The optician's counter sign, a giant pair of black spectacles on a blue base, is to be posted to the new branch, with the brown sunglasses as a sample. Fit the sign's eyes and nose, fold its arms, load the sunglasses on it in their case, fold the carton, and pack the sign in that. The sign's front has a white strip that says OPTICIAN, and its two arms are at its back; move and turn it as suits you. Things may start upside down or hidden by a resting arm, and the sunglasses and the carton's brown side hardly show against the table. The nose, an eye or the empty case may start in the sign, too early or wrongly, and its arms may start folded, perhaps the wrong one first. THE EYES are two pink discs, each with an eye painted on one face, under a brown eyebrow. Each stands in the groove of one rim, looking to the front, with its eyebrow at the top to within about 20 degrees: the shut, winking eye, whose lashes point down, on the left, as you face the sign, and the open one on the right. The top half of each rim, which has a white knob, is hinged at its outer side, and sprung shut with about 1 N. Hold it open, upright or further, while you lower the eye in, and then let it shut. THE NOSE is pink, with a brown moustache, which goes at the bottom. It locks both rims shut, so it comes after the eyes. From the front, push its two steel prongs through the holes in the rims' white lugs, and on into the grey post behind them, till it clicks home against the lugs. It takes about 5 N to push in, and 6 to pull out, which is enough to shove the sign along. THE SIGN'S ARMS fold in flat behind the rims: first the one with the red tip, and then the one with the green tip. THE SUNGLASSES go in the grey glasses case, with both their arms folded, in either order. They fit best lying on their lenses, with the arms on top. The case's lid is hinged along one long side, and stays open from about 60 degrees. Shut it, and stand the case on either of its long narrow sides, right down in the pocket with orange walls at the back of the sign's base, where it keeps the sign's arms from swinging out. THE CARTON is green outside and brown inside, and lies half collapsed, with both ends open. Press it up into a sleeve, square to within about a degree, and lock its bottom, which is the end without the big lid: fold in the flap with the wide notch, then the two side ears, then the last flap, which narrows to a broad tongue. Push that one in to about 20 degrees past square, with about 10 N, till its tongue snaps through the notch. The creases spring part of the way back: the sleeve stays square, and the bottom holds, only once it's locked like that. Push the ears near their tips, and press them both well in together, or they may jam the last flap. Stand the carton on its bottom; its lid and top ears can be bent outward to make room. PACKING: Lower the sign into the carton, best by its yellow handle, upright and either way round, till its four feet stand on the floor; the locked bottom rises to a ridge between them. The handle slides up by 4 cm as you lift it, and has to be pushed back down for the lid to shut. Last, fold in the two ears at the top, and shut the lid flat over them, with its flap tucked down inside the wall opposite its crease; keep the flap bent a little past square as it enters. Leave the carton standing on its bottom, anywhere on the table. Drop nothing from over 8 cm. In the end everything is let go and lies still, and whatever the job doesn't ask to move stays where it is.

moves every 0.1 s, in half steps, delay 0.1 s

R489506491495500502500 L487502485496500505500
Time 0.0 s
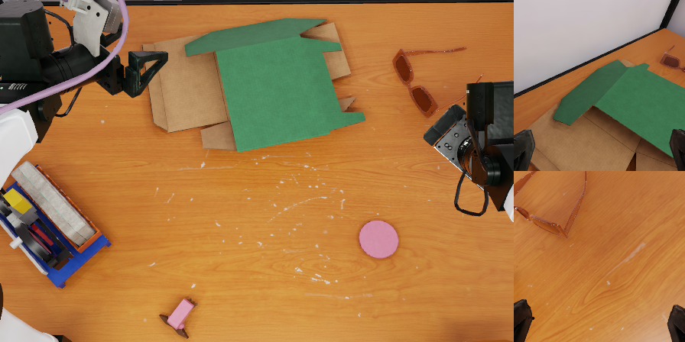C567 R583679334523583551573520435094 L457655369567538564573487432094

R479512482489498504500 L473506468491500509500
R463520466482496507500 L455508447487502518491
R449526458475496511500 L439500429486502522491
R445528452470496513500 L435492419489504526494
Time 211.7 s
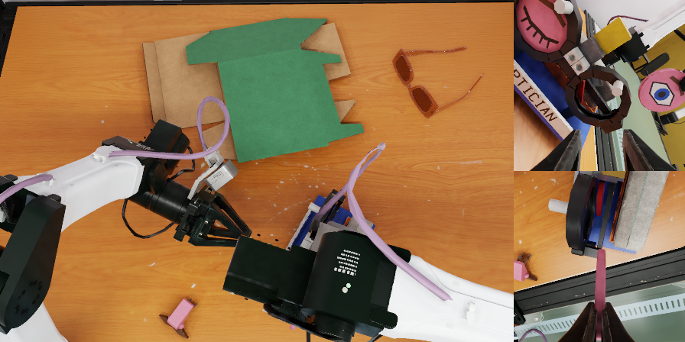C567 R515667272494599509592509462006 L497681297589518457488420442029

R540516513497516483500 L513476495512508479500
R537514510497514483500 L511478494509506480500
R537512510497514483500 L511478494508506482500
R540512513497516483500 L513478495508506482500
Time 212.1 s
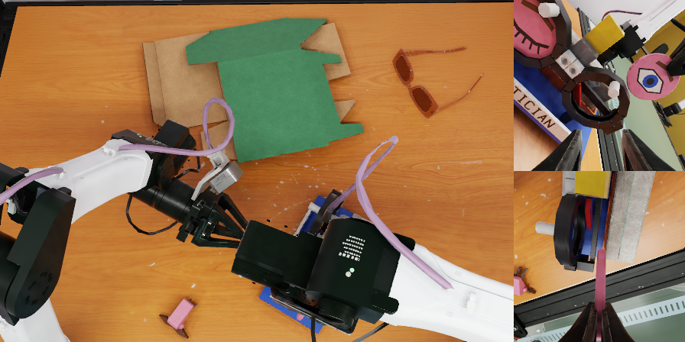C567 R517668274496600509590507457006 L498681296587517454483423438028

R542514514497516483500 L516478498508506482500
R542516514497516483500 L515480496508506482500
R539514511497514483500 L513480495505504483500
R534512508498510484500 L512480497505502483500
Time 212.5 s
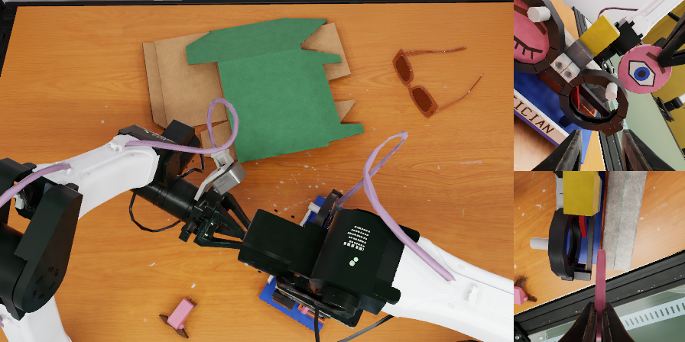C567 R520669276498600509588506452006 L499680296586517452479426436028

R530510502498508486500 L510480498503500484500
R528510501498508486500 L509480500502500486500
R528508501498508486500 L508482501502500486500
R527508503498506486500 L508482501502500486500
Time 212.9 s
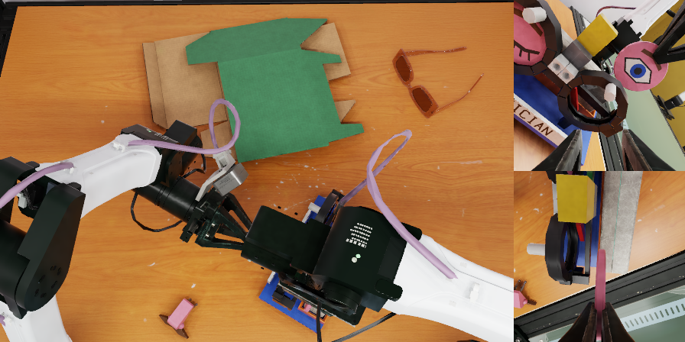C567 R520669277498600509587506451006 L499680295586517451478427435028

R527510503498506486500 L508482501502500486500
R525510502498506486500 L509482500499498487500
R526510501498506486500 L508482501499498487500
R526508501498506486500 L508482501499498487500
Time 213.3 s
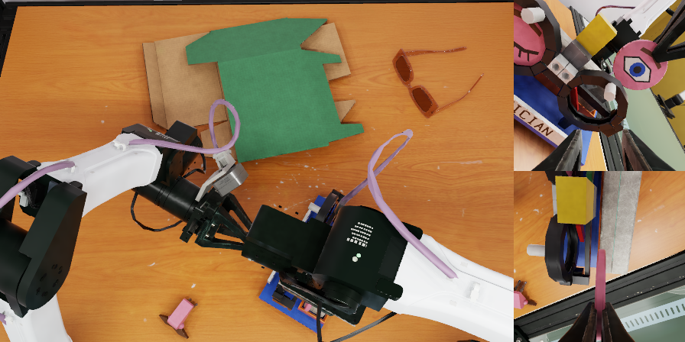C567 R520669277498600509587506451006 L499681295586517451477428435028

R526508501498506486500 L507480499499498487500
R526508501498506486500 L507480499499498488500
R526508501498506486500 L507480499499498488500
R526508501498506486500 L507480499499498488500
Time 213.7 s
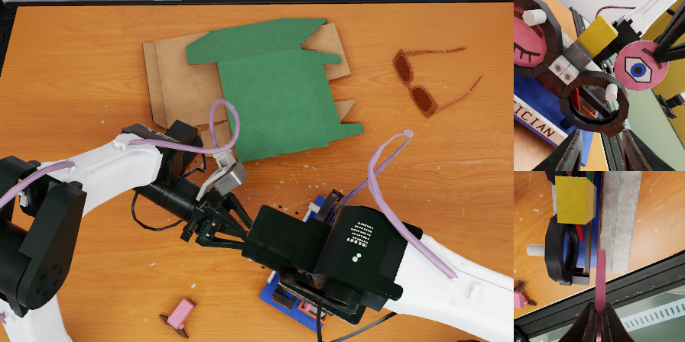C567 R521669277498600509587506451006 L499681296586517451477428434028

R523508502498506486500 L505480498499500487500
R519508502499504488500 L506480496499500487500
R510508502500502491500 L506480496499500487500
R505508502501502494500 L507482499499498487500
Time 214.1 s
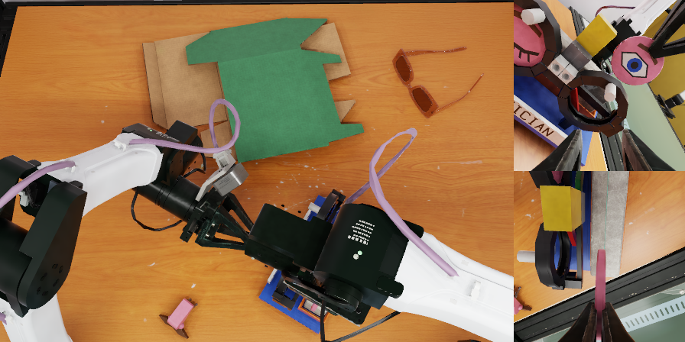C567 R523669277502600508586503449006 L499680295585517451477428435028

R503508503501502494500 L508482501499498487500
R504508502 L508482501499498487500
R502508501 L507482499499498488500
R502508501 L507482499499498488500
